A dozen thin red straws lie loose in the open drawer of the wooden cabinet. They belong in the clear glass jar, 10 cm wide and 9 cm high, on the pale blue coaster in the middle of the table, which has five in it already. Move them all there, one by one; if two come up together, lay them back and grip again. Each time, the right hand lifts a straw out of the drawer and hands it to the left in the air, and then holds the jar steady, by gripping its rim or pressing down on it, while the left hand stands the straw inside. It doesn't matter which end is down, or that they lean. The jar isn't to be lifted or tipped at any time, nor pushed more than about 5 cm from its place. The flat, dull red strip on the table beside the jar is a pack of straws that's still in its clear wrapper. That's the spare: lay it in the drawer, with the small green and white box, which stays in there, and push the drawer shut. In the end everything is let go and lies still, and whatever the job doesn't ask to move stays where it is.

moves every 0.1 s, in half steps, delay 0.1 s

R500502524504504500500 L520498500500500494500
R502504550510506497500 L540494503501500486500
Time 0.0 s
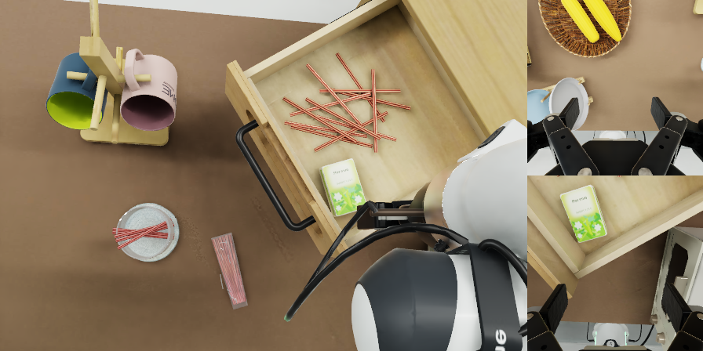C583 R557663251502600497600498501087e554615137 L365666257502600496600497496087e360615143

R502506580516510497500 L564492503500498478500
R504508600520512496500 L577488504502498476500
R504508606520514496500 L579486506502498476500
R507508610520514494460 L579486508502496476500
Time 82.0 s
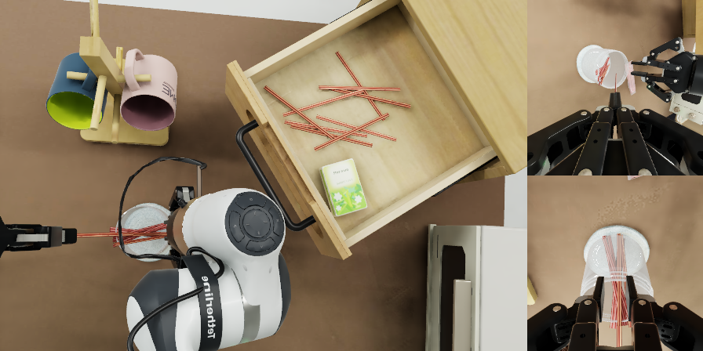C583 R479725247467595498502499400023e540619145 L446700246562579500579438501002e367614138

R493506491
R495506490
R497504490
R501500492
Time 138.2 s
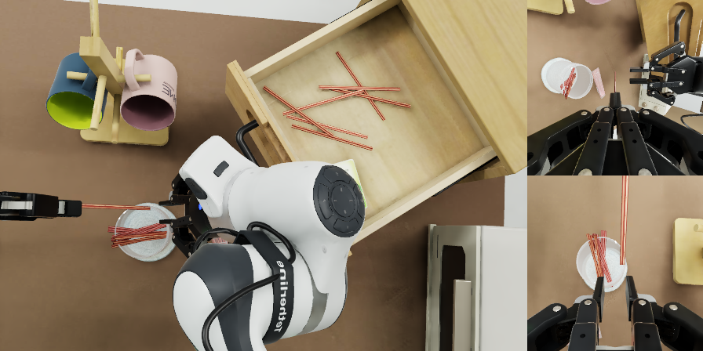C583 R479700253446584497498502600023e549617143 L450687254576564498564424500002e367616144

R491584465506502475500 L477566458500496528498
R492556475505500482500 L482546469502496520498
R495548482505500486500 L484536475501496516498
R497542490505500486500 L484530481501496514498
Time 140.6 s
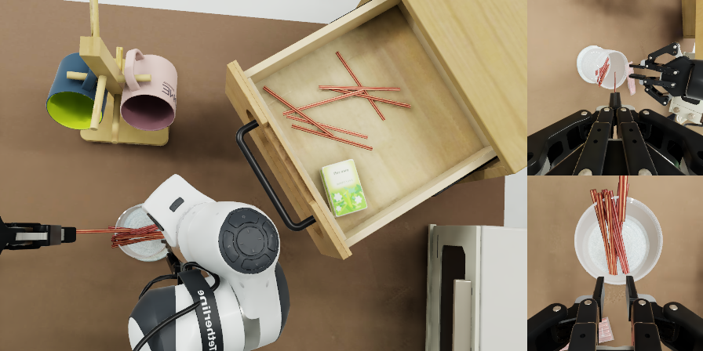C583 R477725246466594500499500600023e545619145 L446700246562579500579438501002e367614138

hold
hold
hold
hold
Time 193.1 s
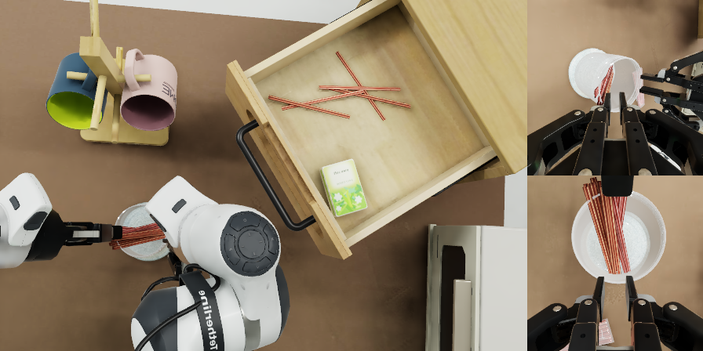C583 R478728246466594501500499600023e545619146 L457721247562579501579438501013e372619150

R509468493 L452406496499500490500
R520430496498500496500 L454384496497502484500
R528392500496502494500 L456376496497502482500
R538360503495504490500 L466374499497504482508
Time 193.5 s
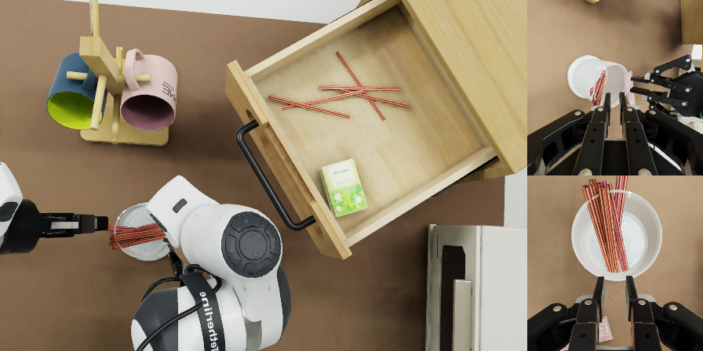C583 R479725247466594501500499600023e546618144 L453709251566575503575434501013e370617146

R547344508495504490500 L476378502497504482508
R553344510495506488500 L484380503497504482513
R555348510495506488500 L487382507494504480506
R555352512493506489500 L489384509494504480511
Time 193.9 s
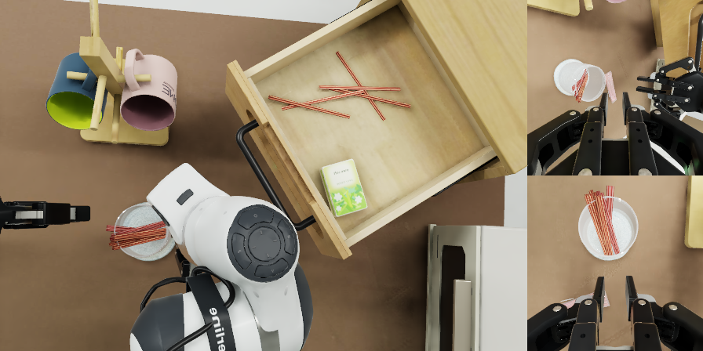C583 R484704249471596503503498600023e546615138 L451691254573568503568427500023e367615143

R555354512493506489500 L487384509495504482506
R559358515493506489500 L487384511495502482511
R564360519493506489500 L489382511495502482506
R578372526493504491500 L489384511493502483511
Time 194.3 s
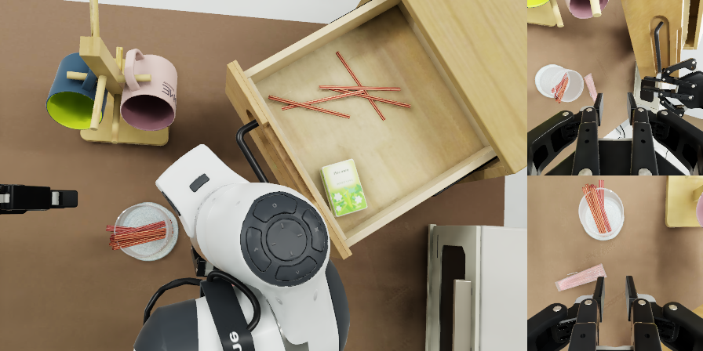C583 R492683252477597504507498600023e547614135 L451674258580560503560420498035e366615143

R589382533493504491500 L489384511491502483507
R593412539493504493500 L489406507491502487506
R590440543494504494500 L490428505489502489500
R586460541492502495500 L492446503489502491500
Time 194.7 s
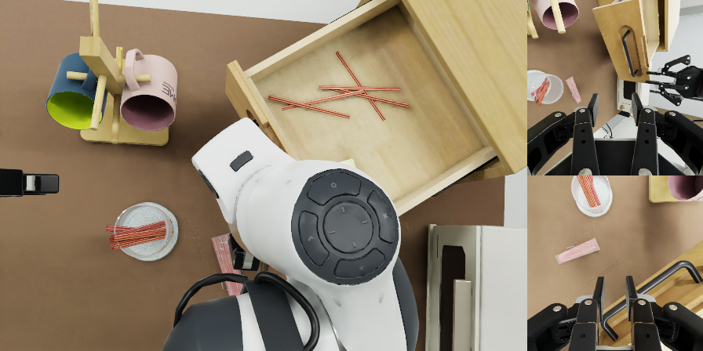C583 R506666256483598506511496599023e548615137 L450657261585552504553415497044e365615143

R585478539492500495500 L494468498488502495500
R585484539494500494500 L494484494488502499500
R587488539494498496500 L491494493488500501500
R589492537494496496500 L491496489490500501500
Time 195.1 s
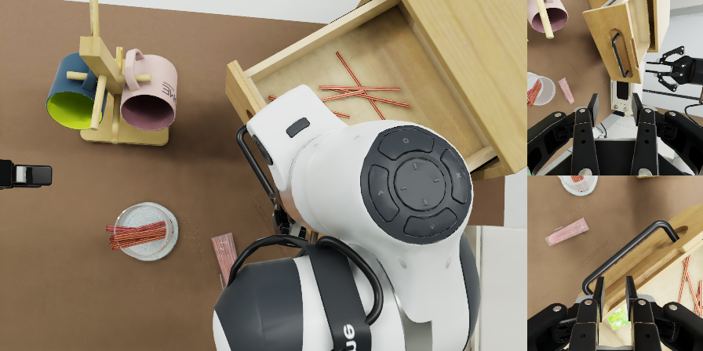C583 R519662262488599506516496599023e551617143 L450653263587550503550413497044e365616144

R591496537494496496500 L491498487490500501500
R591498537494496494500 L491498487490500501500
R586508541494496494500 L491498489492500501500
R580516546494496496500 L493498493
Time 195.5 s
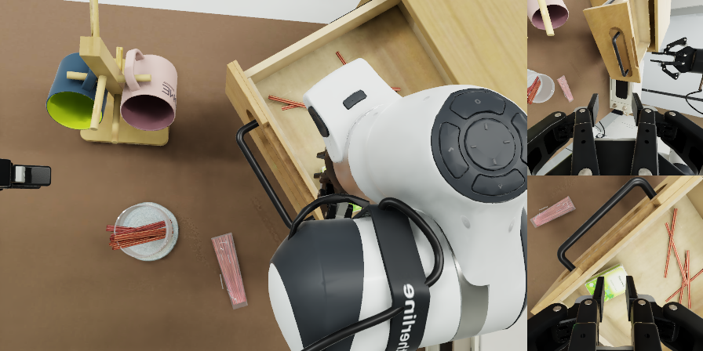C583 R533663268492599506518496598023e553620148 L450652262587550502550413499044e365616145

R576524548496496496500 L498498494
R564540551496496496500 L500500494
R550552554496498496500 L502500496
R539558559496498496500
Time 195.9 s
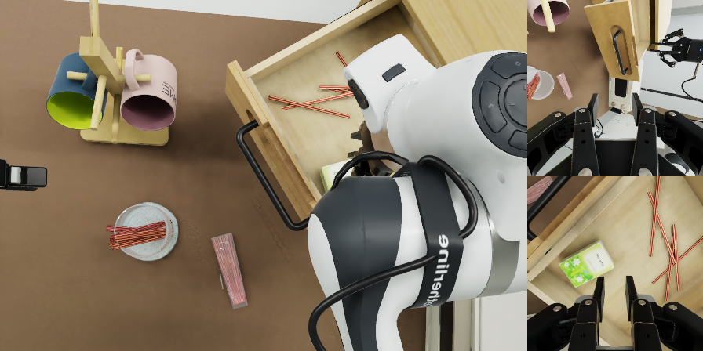C583 R545669276496600505521496598023e556625155 L449652262587549501549413501044e365616145

R525568562498498494500
R513574563
R503576560500498494500
R498552544
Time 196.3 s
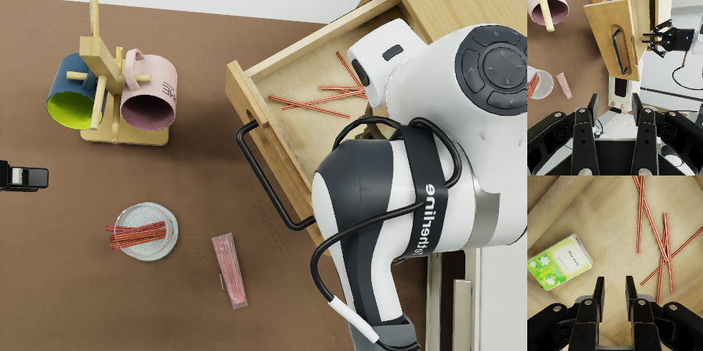C583 R548678283498600504521496598023e556629161 L449652262587549501549413501044e365616145

R497546536502500496500
R499540532
R502540526
R504540522500502498500
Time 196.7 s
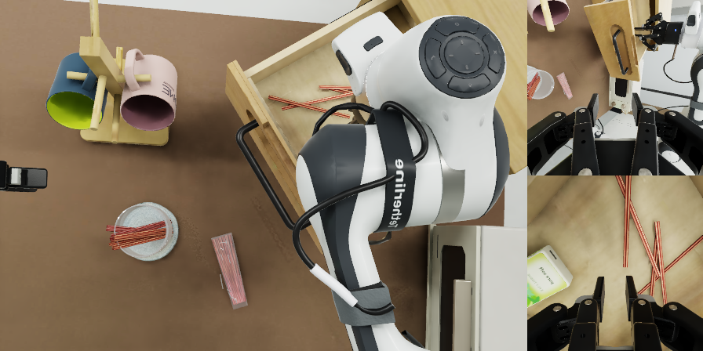C583 R547687288500600505521495598023e556633166 L449652262587550501550413501044e365616145

R505536518
R503530512
R503524508
R502522506
